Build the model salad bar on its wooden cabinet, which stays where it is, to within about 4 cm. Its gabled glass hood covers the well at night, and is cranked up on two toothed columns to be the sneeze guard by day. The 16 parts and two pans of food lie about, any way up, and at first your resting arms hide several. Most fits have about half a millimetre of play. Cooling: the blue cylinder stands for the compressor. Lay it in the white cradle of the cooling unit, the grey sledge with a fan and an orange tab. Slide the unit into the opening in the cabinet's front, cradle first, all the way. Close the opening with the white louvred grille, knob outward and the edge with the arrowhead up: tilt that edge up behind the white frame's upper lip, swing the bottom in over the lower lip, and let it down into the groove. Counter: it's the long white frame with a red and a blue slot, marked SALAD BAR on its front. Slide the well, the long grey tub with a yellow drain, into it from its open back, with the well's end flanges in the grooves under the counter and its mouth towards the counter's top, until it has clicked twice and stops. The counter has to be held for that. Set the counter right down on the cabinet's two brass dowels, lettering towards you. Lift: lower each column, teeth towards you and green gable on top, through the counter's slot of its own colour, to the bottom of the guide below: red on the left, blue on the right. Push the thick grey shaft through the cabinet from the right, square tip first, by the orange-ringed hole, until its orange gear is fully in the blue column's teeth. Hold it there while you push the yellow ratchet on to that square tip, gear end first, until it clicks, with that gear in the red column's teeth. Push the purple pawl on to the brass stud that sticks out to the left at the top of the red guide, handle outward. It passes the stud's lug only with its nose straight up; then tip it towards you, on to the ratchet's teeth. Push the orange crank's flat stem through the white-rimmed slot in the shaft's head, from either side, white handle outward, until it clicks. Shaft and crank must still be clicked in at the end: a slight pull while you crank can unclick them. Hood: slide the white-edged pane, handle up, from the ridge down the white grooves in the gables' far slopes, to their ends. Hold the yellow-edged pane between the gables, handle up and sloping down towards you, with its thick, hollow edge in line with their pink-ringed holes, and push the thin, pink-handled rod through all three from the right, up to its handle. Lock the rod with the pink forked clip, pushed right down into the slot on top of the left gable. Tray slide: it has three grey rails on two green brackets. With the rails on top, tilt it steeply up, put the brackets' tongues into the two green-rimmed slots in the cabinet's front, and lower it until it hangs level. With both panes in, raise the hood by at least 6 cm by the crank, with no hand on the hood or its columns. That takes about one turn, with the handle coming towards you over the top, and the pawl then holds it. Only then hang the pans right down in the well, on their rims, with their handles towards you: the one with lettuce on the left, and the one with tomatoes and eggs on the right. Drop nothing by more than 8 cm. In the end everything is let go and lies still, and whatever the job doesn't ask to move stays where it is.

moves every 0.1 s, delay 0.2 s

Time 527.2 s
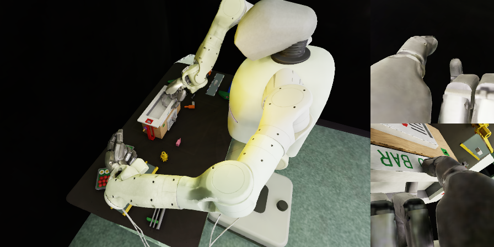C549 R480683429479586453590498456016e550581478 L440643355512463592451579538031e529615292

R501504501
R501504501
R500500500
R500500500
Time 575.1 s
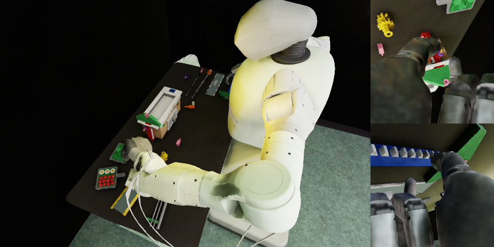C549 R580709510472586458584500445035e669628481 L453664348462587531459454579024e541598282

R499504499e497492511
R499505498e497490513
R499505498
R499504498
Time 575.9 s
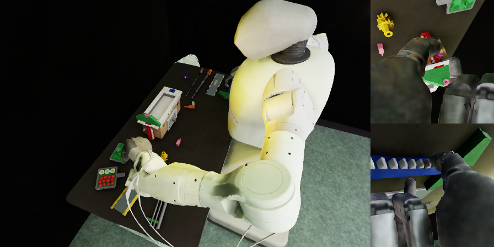C549 R579713509472586458584500445035e667627485 L453664348462587531459454579024e541598282

R499503499
R499503499
R499503499
R499503499e497495508
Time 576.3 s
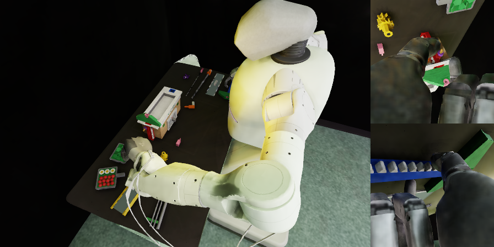C549 R578714508472586458584500445035e666625487 L453664348462587531459454579024e541598282

R499503499e496494509
R499501498500499499488
R498499498500500499488
R498499498500500500494
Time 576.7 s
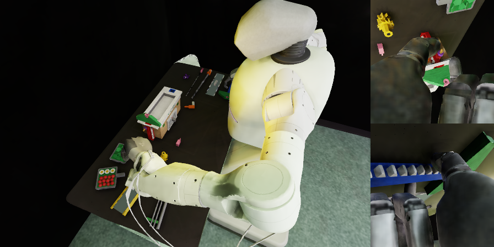C549 R578715507473586458584500446033e665624489 L453664348462587531459454579024e541598282

R500500499500500500485
R500500500500500500484
R500501500500500500491
R500501500500500500491
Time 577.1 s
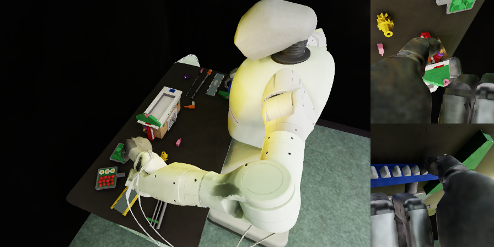C549 R577715507473586458584500446020e665624489 L453664348462587531459454579024e541598282

R501500500500500500491
hold
hold
hold
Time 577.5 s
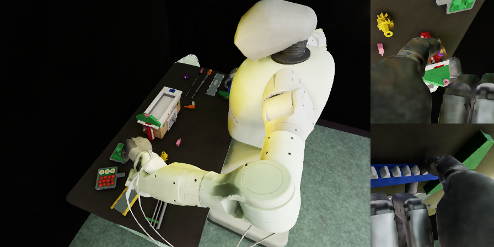C549 R577715507473586458584500446020e665624489 L453664348462587531459454579024e541598282

hold
R500497499
R500494499
R500482500
R500472501
R501462500
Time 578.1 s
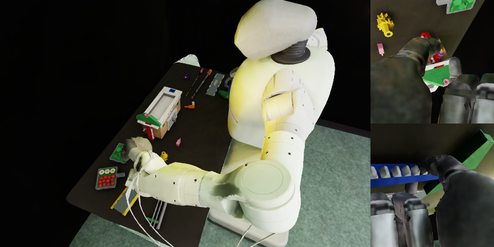C549 R577712507473586458584500446020e666622489 L453664348462587531459454579024e541598282

R501455500e512476490
R501474500e507485495
R501495499
hold
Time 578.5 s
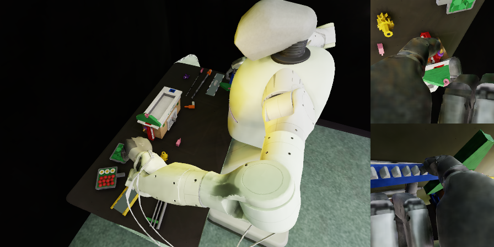C549 R577697507472586458584500446020e671615486 L453664348462587531459454579024e541598282

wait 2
R498500500e499501500
R494500499497502502490e499506500
R487499497494504505490e498511499
R481498496492506507490e497517498
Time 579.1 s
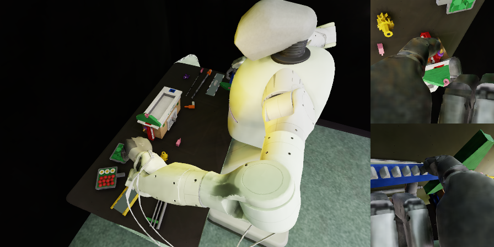C549 R577696507472586457584500445020e671615485 L453664348462587531459454579024e541598282

R475498495489508509490e495522498
R469497493487509511490e492526499
R462494491485509513490e489530499
R457491490483508515490e485534499
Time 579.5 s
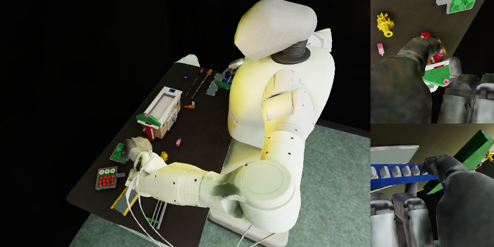C549 R568696504458575449578500437020e669623485 L453664348462587531459454579024e541598282

R452488489481508515490e480535500
R448485487480507515490e476535502
R445482486479505516490e471535503
R443478484478504516490e466534504
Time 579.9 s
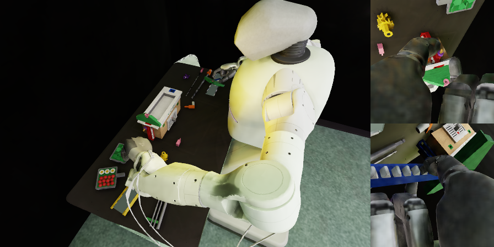C549 R549692499438548438569497428020e661637485 L453664348462587531459454579024e541598282

R442473482478502515490e463531504
R442471480479500513490e459528505
R443469478480498512490e457523507
R445466478481497512490e455519507
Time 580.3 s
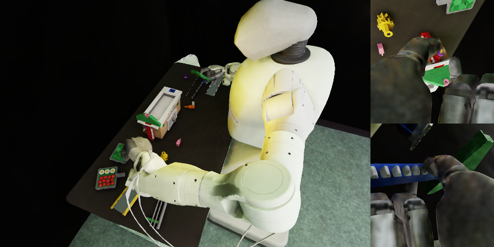C549 R524682491428511431568487427020e647650486 L453664348462587531459454579024e541598282

R448464477483496510490e455514507
R452465476484494509490e456510507
R457466477486494508490e458506507
R463467478489494506490e462502506
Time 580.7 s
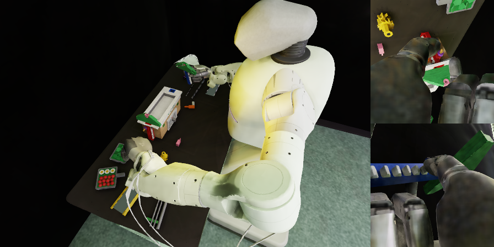C549 R502668481433481429574478436020e629658489 L453664348462587531459454579024e541598282

R468470481491494504490e466499506
R474474483492495504490e471498505
R480479485494496503490e477497503
R485485490497497502490e483497502
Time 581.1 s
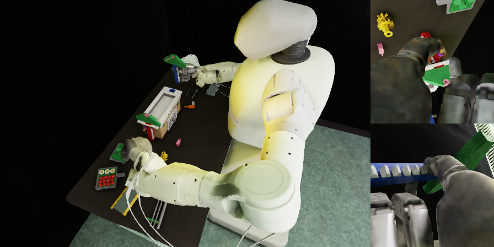C549 R487655472441464428581475447020e613659491 L453664348462587531459454579024e541598282

R491491495e490498502
R497496498e497499501
hold
hold
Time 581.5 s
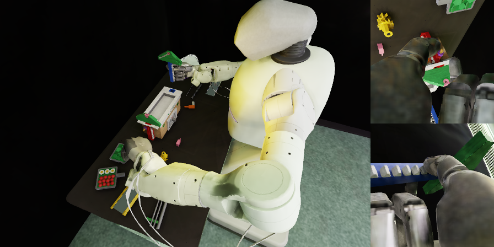C549 R482650468445459427584474451020e607658492 L453664348462587531459454579024e541598282

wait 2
L499500500e499499500
L499499502e499499501
L500497505502500499500e499499501
L500495507503499498500e498498501
L500494508504499497500e497497502
